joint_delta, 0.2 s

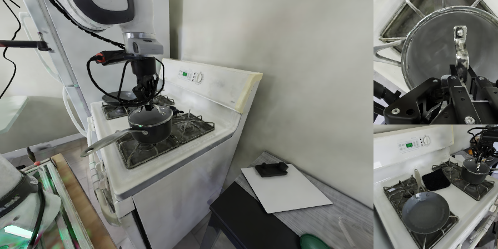R joints -13 -24 6 -150 2 127 54, 397 -48 164, 1 0 -100, 89 46 1, 15. Camera 150 -411 353, 68 51 -53, 62 -78 5

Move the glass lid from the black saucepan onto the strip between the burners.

R510467511537507430516485
